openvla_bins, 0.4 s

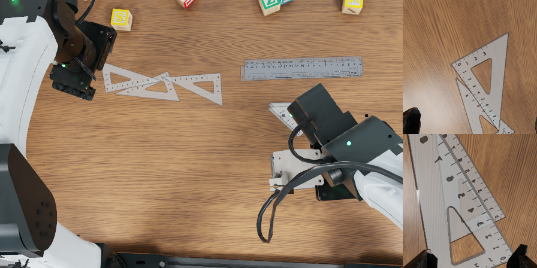R 210 58 770, 13 15 98, -7 -98 16, 55. L -179 -111 813, 12 13 98, 34 -94 9, 75. Camera 851, -11 -13 -99

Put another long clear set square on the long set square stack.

128 128 128 128 128 129 127 128 128 128 128 128 128 182
